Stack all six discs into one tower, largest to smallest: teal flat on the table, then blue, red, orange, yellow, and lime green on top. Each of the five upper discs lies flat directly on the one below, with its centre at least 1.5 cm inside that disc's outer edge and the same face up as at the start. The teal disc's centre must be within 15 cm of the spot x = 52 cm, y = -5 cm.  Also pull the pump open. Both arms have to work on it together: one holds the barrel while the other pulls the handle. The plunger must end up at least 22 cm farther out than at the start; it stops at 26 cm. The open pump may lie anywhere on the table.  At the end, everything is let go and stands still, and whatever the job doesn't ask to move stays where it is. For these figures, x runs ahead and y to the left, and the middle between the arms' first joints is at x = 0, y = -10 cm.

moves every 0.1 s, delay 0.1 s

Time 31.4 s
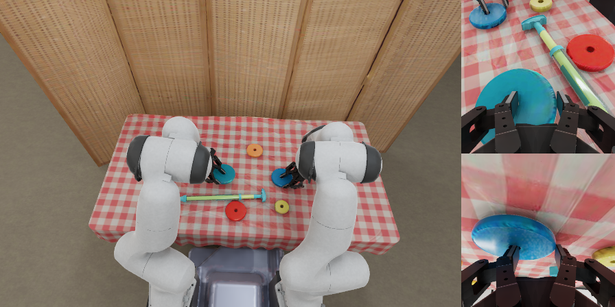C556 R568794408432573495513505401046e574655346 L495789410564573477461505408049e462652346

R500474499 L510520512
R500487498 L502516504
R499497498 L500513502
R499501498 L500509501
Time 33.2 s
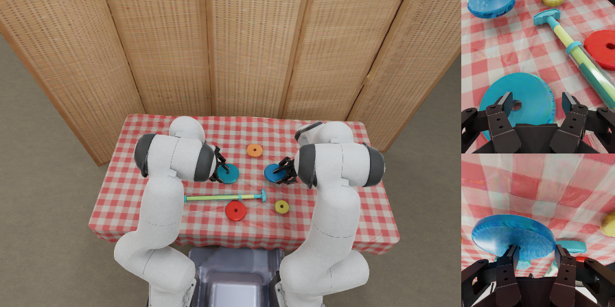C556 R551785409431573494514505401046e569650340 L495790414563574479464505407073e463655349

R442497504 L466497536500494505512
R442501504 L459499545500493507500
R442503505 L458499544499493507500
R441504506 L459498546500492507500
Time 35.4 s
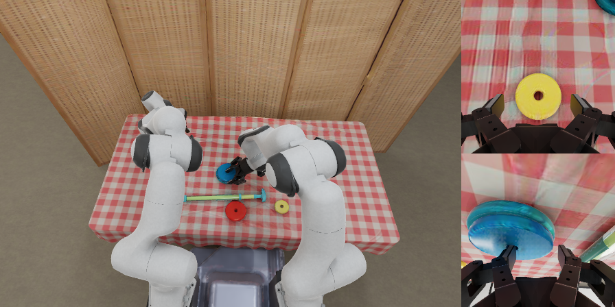C556 R499793413432573494514505401055e552655343 L446788467542591498495500400085e452676367

hold
R500491500
R500481500
R502477490
R505482478
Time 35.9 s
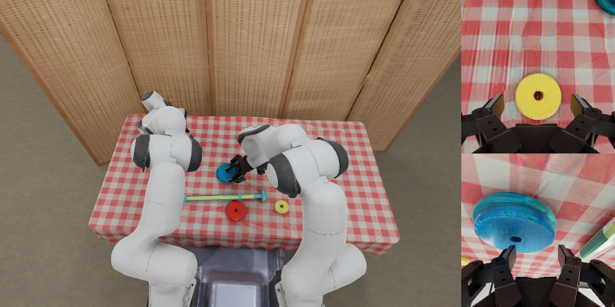C556 R499786411432573494514505401055e553651339 L446788467542591498495500400085e452676367

R510494457
R511498445
R514499435
R514498435
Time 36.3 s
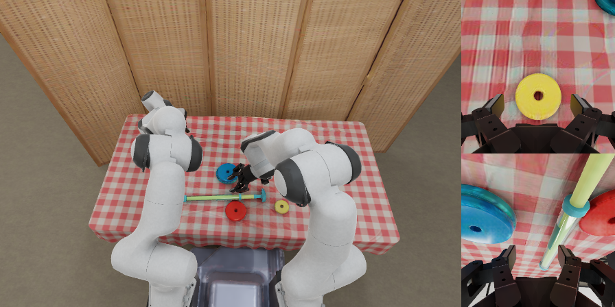C556 R504785388432573494514504401055e556643328 L446788467542591498495500400085e452676367

R513497438
R513498439
R510498452
R507498463
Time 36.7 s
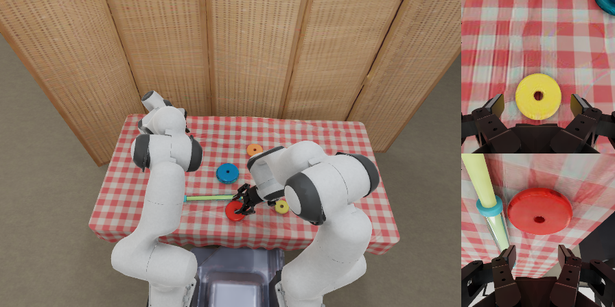C556 R508785365432573494514505401055e559637317 L446788467542591498495500400085e452676367

R502499484
R500500495
R499499502
R500500501
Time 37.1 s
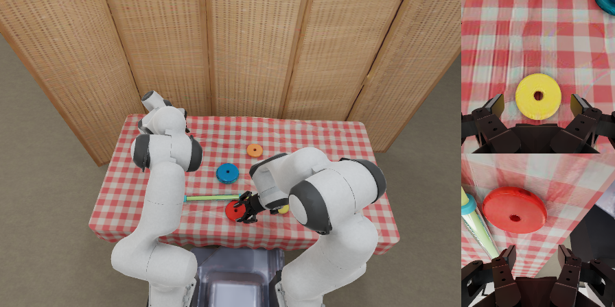C556 R509784362432573494514505401055e559636314 L446788467542591498495500400085e452676367

hold
hold
R500511501
R500522502
R500528502
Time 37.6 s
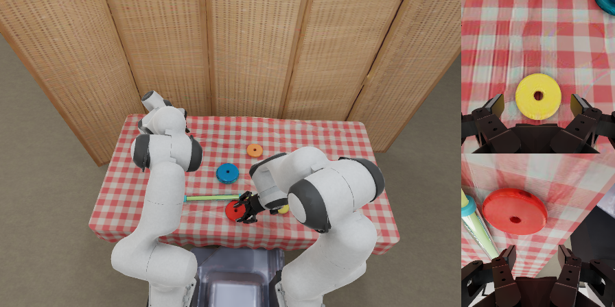C556 R509789362432573494514505401055e558638317 L446788467542591498495500400085e452676367

R500524503
R500515502
R499512501
R500507500
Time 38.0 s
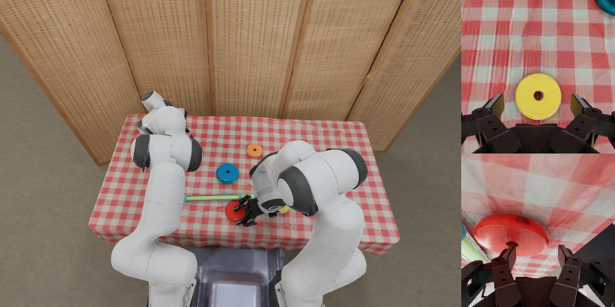C556 R509797362432573494514505401055e555642326 L446788467542591498495500400085e452676367

R500503501
R501500501500501500471
R501500502500501500471
R501500502500500499475
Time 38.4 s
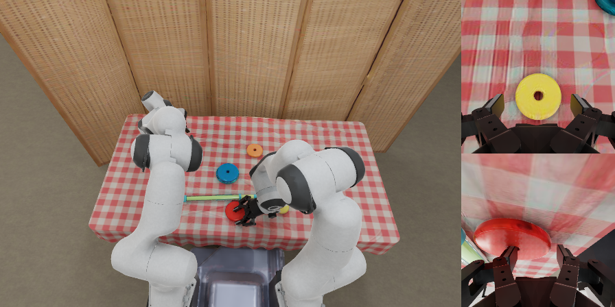C556 R509797364431573495513506401042e555643328 L446788467542591498495500400085e452676367

R501501499500500499483
R501492499499500499484
R501483499499500500484
R500476499
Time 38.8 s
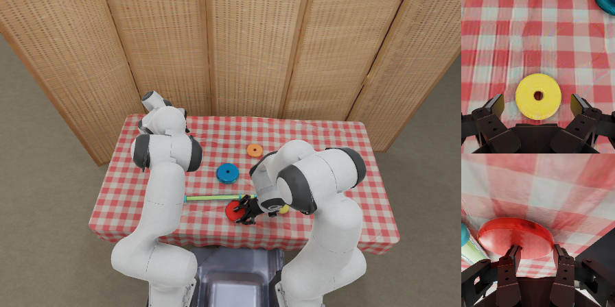C556 R509793364432573495513505401042e556641324 L446788467542591498495500400085e452676367

R500475498
R500487497
R500496498
R500502499
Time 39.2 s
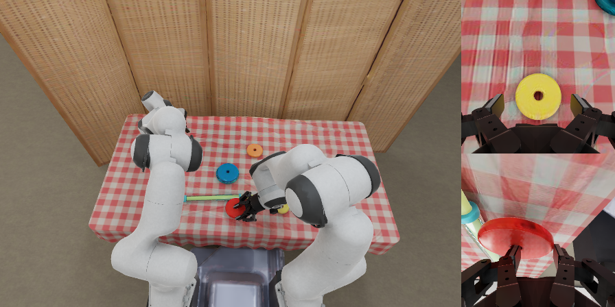C556 R509788363432573494513505401042e558638318 L446788467542591498495500400085e452676367

hold
hold
hold
hold
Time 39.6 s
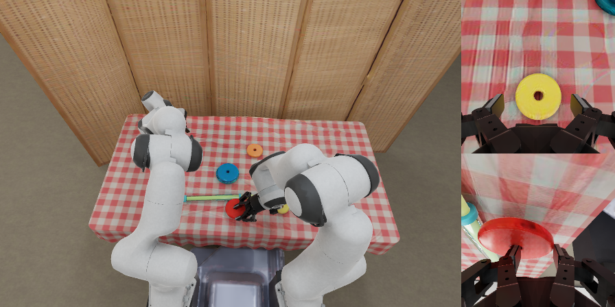C556 R509788364432573494513505401042e558637318 L446788467542591498495500400085e452676367

hold
R498491507
R496483515
R492483535
R490491548
R489501557
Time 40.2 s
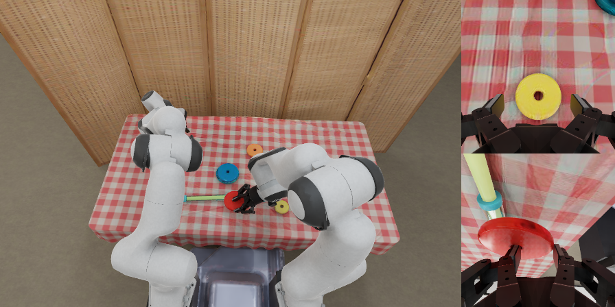C556 R506782376432573495513506401042e559638319 L446788467542591498495500400085e452676367

R489503558
R488501557
R487499558
R488502550
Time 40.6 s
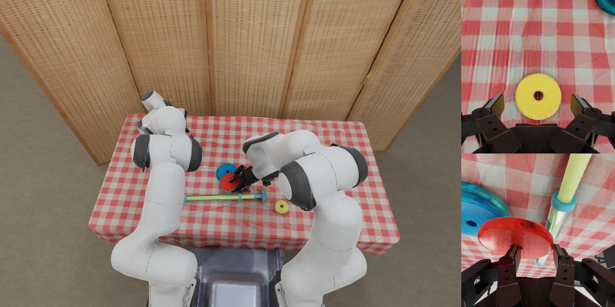C556 R502782401432573495513505401042e556645332 L446788467542591498495500400085e452676367

R490503544
R494509527
R496514516
R498516504
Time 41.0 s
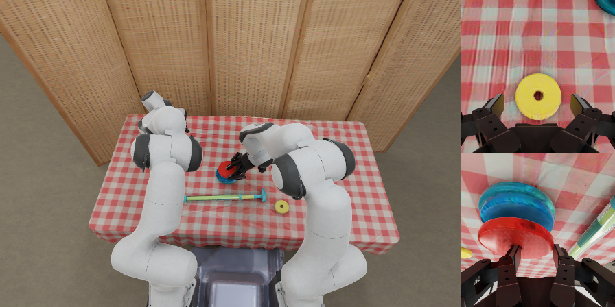C556 R500787414432573494513504401042e554652340 L446788467542591498495500400085e452676367

R498513502
R498505501
R499502500
R499502498501500499514
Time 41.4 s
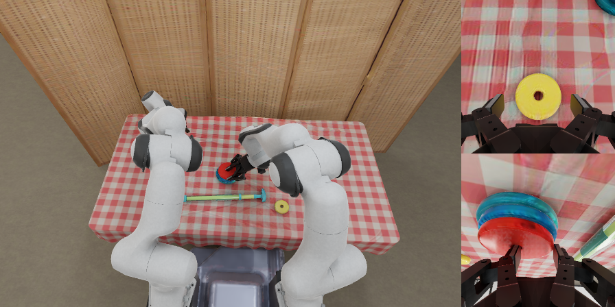C556 R500789414431573494513505401042e554654343 L446788467542591498495500400085e452676367

R499503496501500499510
R499502496500501500510
hold
hold
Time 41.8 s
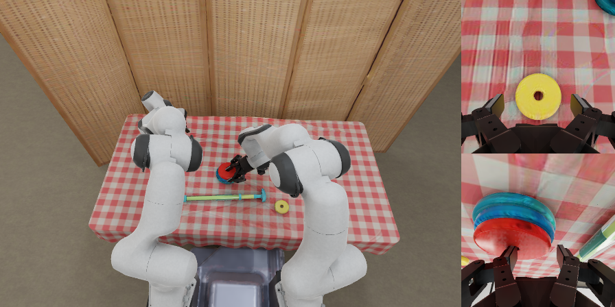C556 R499789413432573495513505401051e554654342 L446788467542591498495500400085e452676367

hold
hold
R499490499
R499480499
R507478507
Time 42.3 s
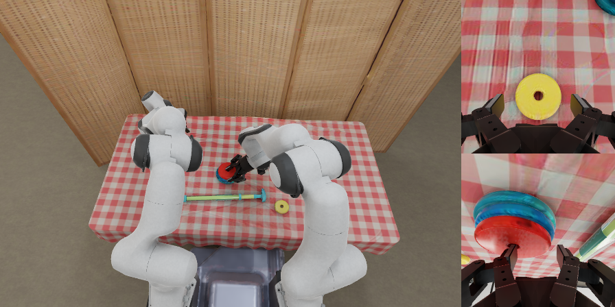C556 R499786413431573495513506401051e555653341 L446788467542591498495500400085e452676367

R514484514500501499500
R529496529499504500500
R536500540499505500500
R542503548499505500500
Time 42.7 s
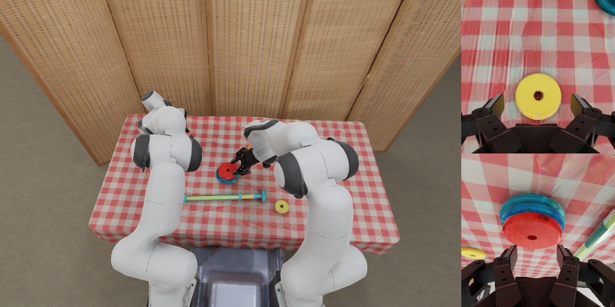C556 R510782424432573499507506400051e558652342 L446788467542591498495500400085e452676367

R542504549499506500500
R540505547500506500500
R538505545500505500500
R530504535499504500500
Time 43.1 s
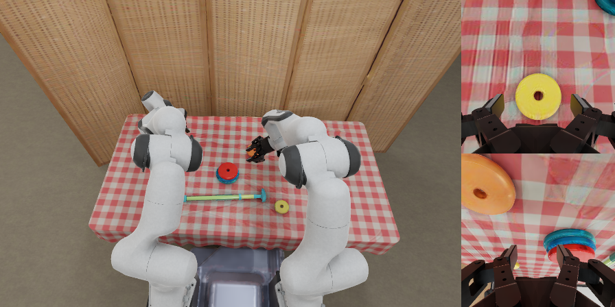C556 R528784443432573506498506400051e563659350 L446788467542591498495500400085e452676367

R522503527
R509502512
R501501504
R498500499
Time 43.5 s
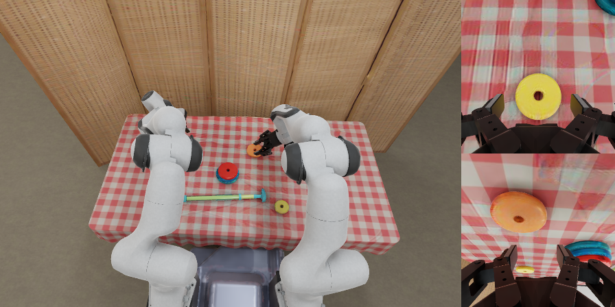C556 R534784450431573506496505400051e566664354 L446788467542591498495500400085e452676367

hold
hold
hold
hold
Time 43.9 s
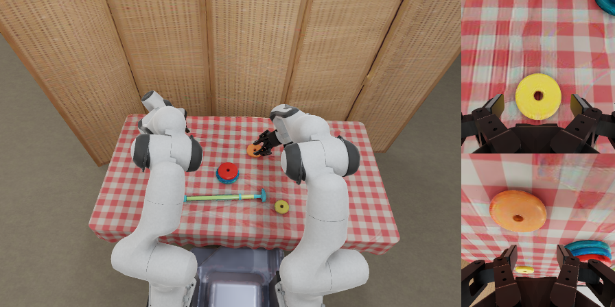C556 R534784450432573506496505400051e566665354 L446788467542591498495500400085e452676367

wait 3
R501510501500501500500
R501520502
R501526503
R500523504
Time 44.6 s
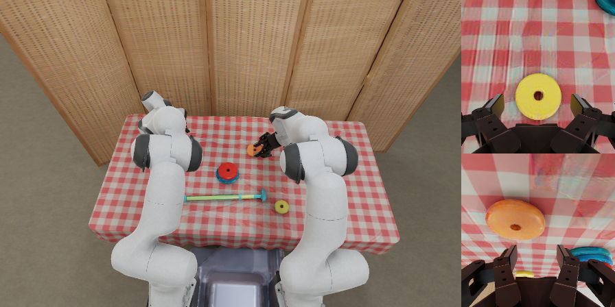C556 R535791450432573506496504400051e566667356 L446788467542591498495500400085e452676367

R500515503
R499512502
R499507502
R499502502
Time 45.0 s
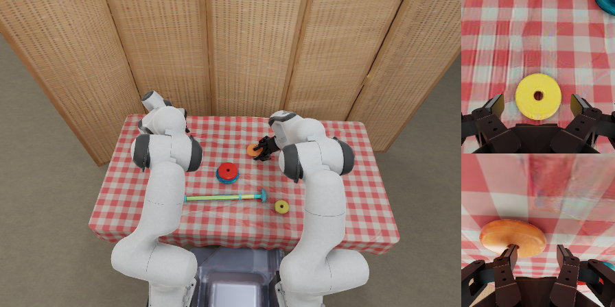C556 R534796450432573506496504400051e566671358 L446788467542591498495500400085e452676367

R500499503501500500469
R500499503501500500469
R500499503500500500473
R500501502500500500482
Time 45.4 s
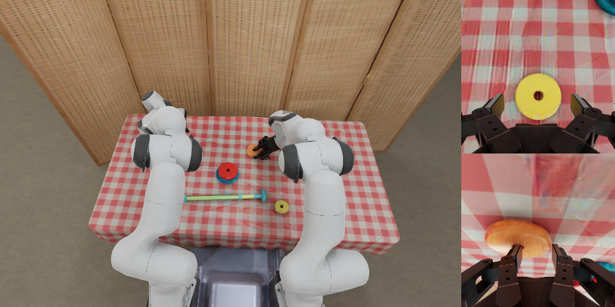C556 R535796451432573507496505400035e566671358 L446788467542591498495500400085e452676367

R500492501500500500486
R500483501500500500486
R500476500500500500486
R501476499
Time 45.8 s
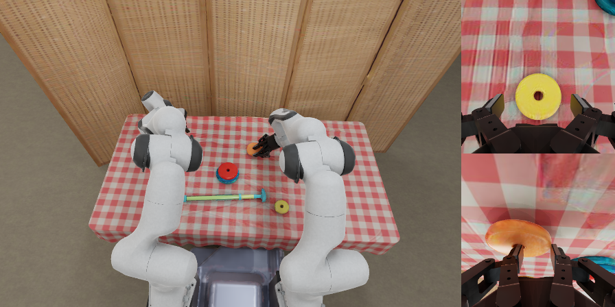C556 R535790452432573507496505400035e566669357 L446788467542591498495500400085e452676367

R501489498
R500498499
R499503499
hold
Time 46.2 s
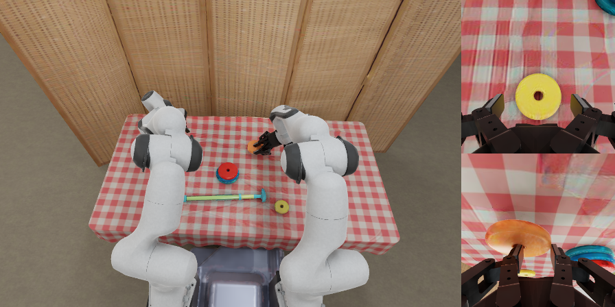C556 R535787451432573506496505400035e566666355 L446788467542591498495500400085e452676367

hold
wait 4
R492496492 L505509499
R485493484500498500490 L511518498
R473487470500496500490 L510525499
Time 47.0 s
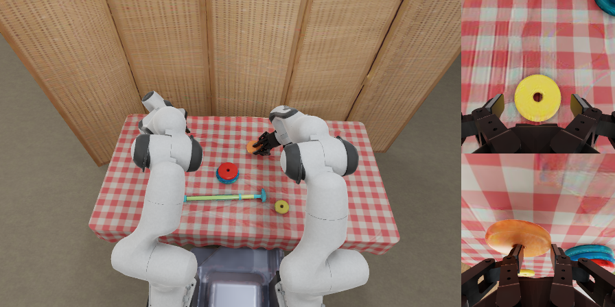C556 R532786448432573506497505400035e565664353 L448791467543590498495500400085e453677368

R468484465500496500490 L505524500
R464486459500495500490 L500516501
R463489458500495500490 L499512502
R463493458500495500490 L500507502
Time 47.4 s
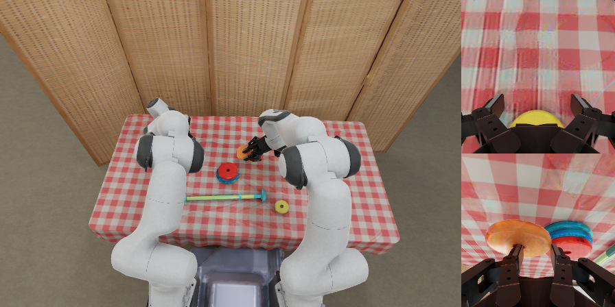C556 R516780433431573500505504400035e561655345 L449799466542591498496500400085e454680369

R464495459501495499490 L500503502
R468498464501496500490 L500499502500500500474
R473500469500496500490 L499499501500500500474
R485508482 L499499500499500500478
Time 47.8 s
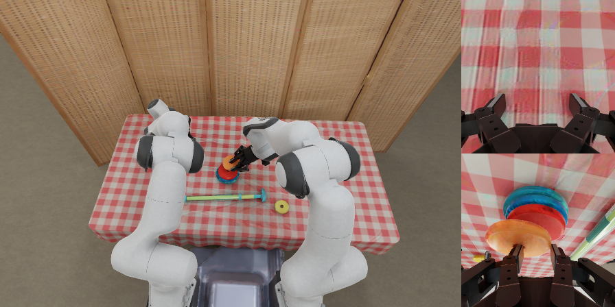C556 R501779417432573495512505401035e557650339 L450799467542591498495500400071e453681369

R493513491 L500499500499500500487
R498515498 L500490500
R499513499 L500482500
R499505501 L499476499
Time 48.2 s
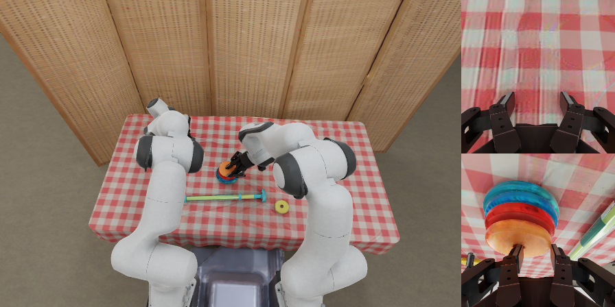C556 R499785415432573495513505401035e556651340 L450794467543590498496500400058e453679368

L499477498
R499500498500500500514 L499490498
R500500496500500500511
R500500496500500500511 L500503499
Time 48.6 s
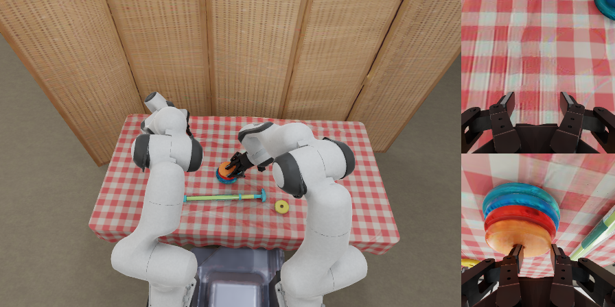C556 R499785415432573495513505401042e555652341 L450789467543590498495499400058e453676367

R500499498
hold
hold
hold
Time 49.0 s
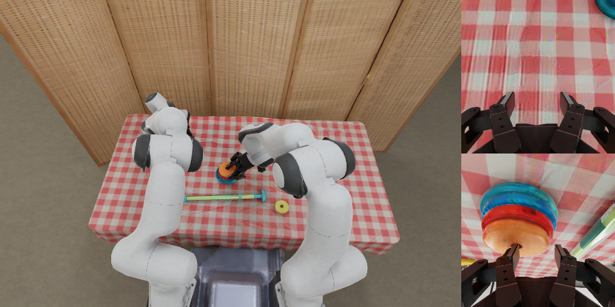C556 R499785414432573495513505401046e556651340 L450790466542591497496499400058e453676367

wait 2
R500491500 L489500501500500500527
R500482500 L479499501500500500527
R508480494500498499538 L463497502500500500523
R516486489500496498538 L457496502500500500514
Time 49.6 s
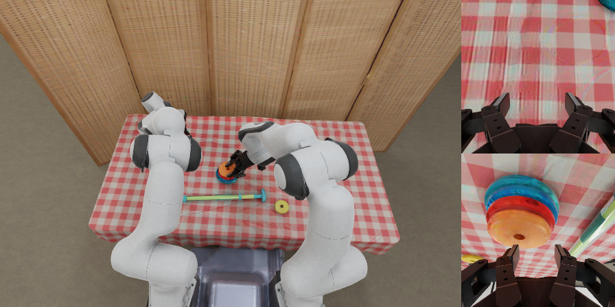C556 R499779414432573495514506401049e557649337 L441789467542591498496499400080e449678368

R533499480500493496535 L454497503
R543505475501490494526 L456498503
R552508468501489493518 L465498503
R553507467501488493509 L474498502
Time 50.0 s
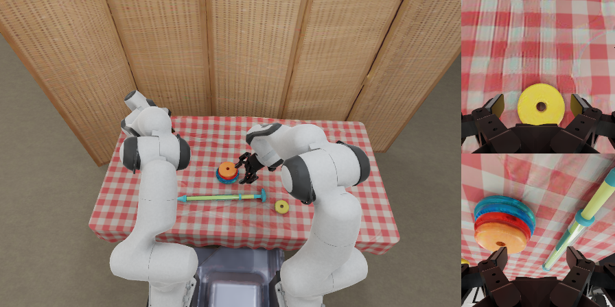C556 R516780404439579488527506404084e561644332 L422788468542591498496499400085e441681370

R553507467502487492500 L490499502
R553508468502488492500
R553508468501488492500 L503500501
R554508467501488492500
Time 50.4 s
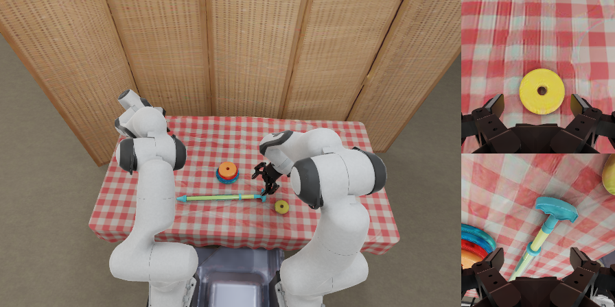C556 R541784388453586479547504412084e566640325 L420788469542591497496499400085e439683370

R552507470501488493500
R550506470502489493500
R540505476501491494500
R531504481501493495500
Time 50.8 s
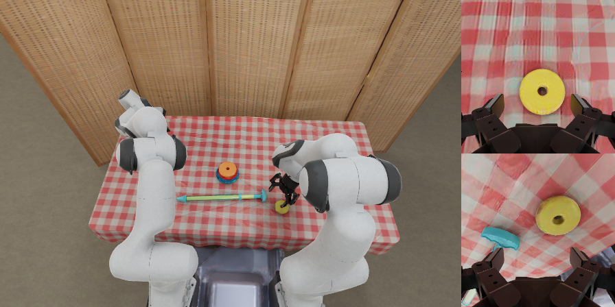C556 R559787377464590475558501419084e569638321 L420788469542591497496499400085e439682370

R514502492500496498500
R505501498
hold
hold
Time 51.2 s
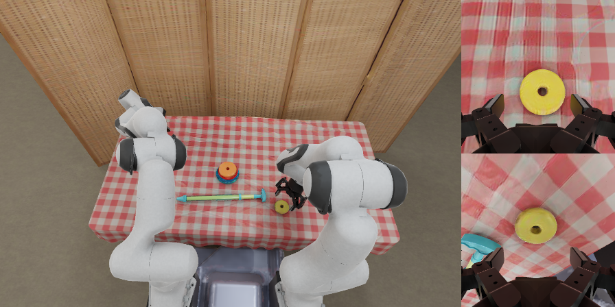C556 R562787375466591474561500421084e570637319 L420788469542591498496499400085e439682370

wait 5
L506506497
L513511494
L514516494
L511517496
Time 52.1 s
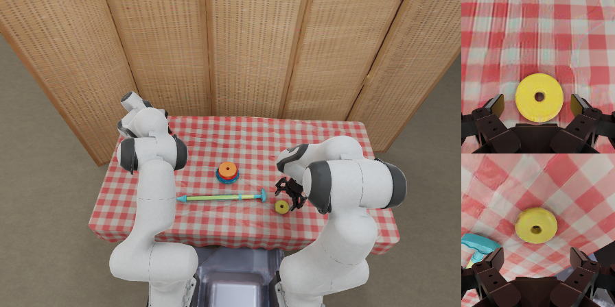C556 R562787375466591474561500421084e570637319 L424792467542591497496499400085e440682370

L504515498
L500515500
L500513502
L500511502
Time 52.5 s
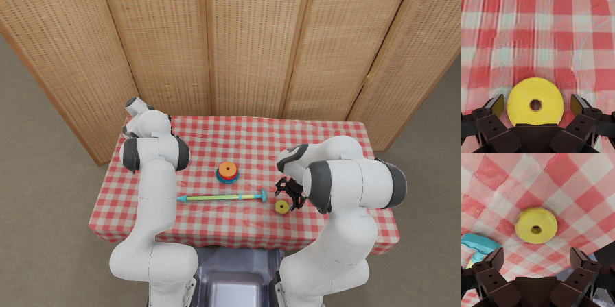C556 R562787375466591474561500421084e570637319 L425798466542591497496499400085e441683371

L500506502
L499502502
L499499502501500499474
L500499501501500499474
